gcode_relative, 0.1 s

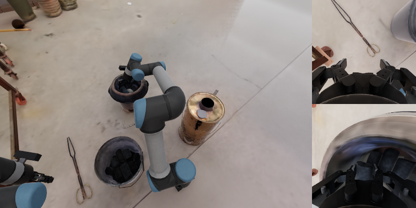R 728 -273 218, 12 47 -87, 5 -88 -47, 40. L 327 299 320, 0 -1 -100, -66 -75 1, 85. Camera -28 -92 1035, 48 -32 -82, -55 -84 0

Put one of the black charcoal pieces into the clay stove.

T1 G91 G1 X0.0 Y0.0 Z0.4 A0.0 B0.0 C0.0 S56.1
